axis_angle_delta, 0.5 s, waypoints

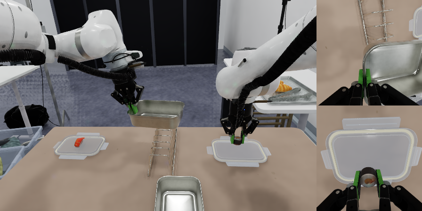R 592 -306 64, -1 0 -100, -4 -100 0, 32. L 596 84 201, -6 -22 -97, -23 -95 22, 6. Camera -138 -65 557, 90 7 -42, 5 -100 -5

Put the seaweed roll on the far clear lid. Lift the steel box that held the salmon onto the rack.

right position: 1.0 -0.6 -2.2; rotation: -0.01 0.08 -1.00 1.4; gripper: 0.0
left position: 0.8 -1.2 0.2; rotation: -0.03 -0.01 1.00 5.6; gripper: 0.0
